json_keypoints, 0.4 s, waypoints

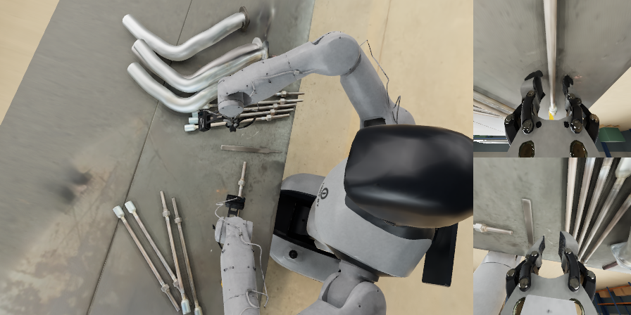R 475 -190 88, 0 1 -100, 40 -92 -1, 28. L 335 185 22, 0 0 -100, -99 -17 0, 37. Camera 341 166 1086, 7 -23 -97, -94 -33 1
{"right": {"points": [475.6, -190.6, 208.2, 465.5, -168.1, 88.4, 484.7, -211.7, 88.1]}, "left": {"points": [335.4, 185.3, 142.1, 307.2, 179.9, 22.1, 363.7, 189.5, 22.1]}}

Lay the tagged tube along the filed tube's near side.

{"right": {"points": [502.8, -216.0, 213.2, 492.4, -194.8, 93.2, 513.8, -236.9, 93.2]}, "left": {"points": [336.3, 186.4, 137.5, 307.9, 181.3, 17.5, 364.9, 191.2, 17.5]}}
